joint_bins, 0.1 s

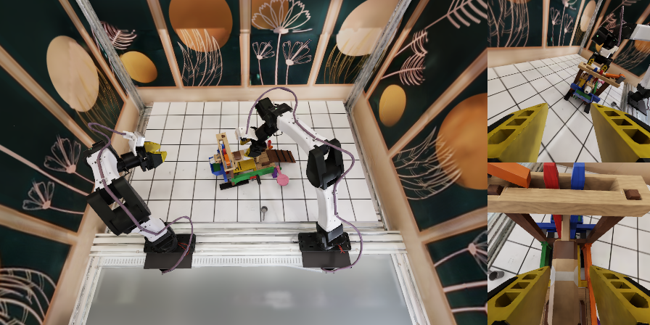R joints 30 120 109 -65 -41 -73, 345 4 164, -16 66 -73, 96 27 3, 51. L joints 37 85 66 -74 75 75, 291 320 245, 56 -79 -27, -73 -62 29, 54. Camera -182 3 951, 51 1 -86, -1 -100 -1

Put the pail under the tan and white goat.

129 128 126 129 129 129 143 128 128 128 128 128 128 148
